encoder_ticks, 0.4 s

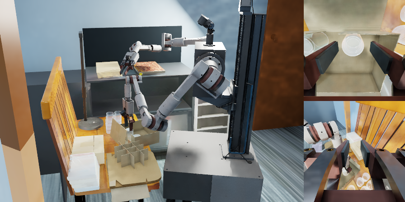R joints -12 50 17 -96 118 43 -41, 525 -41 415, 15 90 -42, 99 -16 1, 23. L joints -125 -98 148 -90 -28 114 -104, 475 70 83, 1 0 -100, 61 -79 1, 62. Camera 80 1769 897, 13 -93 -34, -99 -14 0
1908,2614,2239,953,3388,2538,1586,23,620,935,3734,1021,1727,3339,862,62

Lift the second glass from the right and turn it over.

1910,2616,2240,958,3390,2543,1585,24,634,941,3742,1043,1734,3309,877,59
